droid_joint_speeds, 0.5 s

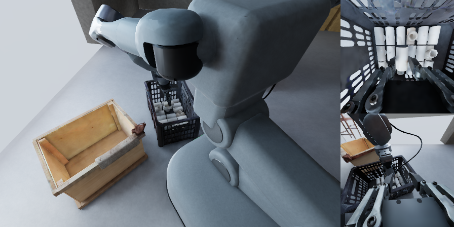R joints 12 11 -92 117 56 10 -6, 384 -136 342, 48 71 -51, 83 -56 1, 47. L joints -17 -80 104 -77 -50 27 26, 400 -4 116, -4 -15 -99, -96 27 0, 33. Camera -273 395 906, 56 -34 -75, -52 -85 -1

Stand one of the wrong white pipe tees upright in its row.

[0.02, 0.04, 0.02, -0.13, 0.00, 0.10, -0.18, 0.53, 0.08, 0.00, -0.03, 0.08, 0.06, -0.02, 0.01, 0.79]
